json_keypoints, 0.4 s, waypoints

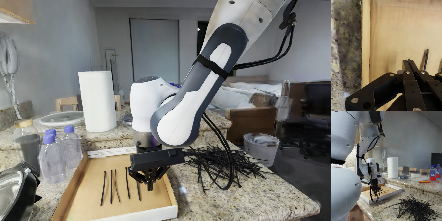R 470 263 39, 14 -2 -99, 17 99 0, 4. Camera 14 425 408, 87 -43 -24, -45 -89 -2
{"arm": {"points": [453.4, 265.9, 157.4, 467.7, 251.7, 38.5, 471.7, 275.3, 38.6]}}

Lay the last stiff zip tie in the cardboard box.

{"arm": {"points": [456.2, 273.0, 140.0, 470.5, 260.0, 21.2, 474.3, 279.9, 21.2]}}
